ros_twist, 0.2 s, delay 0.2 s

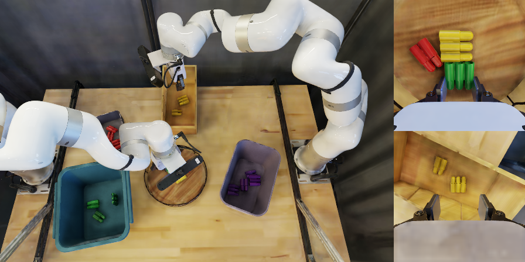R 299 -22 155, 0 0 -100, 93 36 0, 58. L -6 21 41, 0 1 -100, -56 83 0, 42. Camera -320 -88 991, 43 0 -90, -4 -100 -1

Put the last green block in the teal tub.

right_twist: {linear: {x: 0.000, y: 0.000, z: 0.000}, angular: {x: 0.00, y: 0.00, z: 0.00}}
right_gripper: {position: 0.059}
left_twist: {linear: {x: -0.009, y: 0.019, z: 0.164}, angular: {x: 0.00, y: 0.00, z: 0.00}}
left_gripper: {position: 0.000}
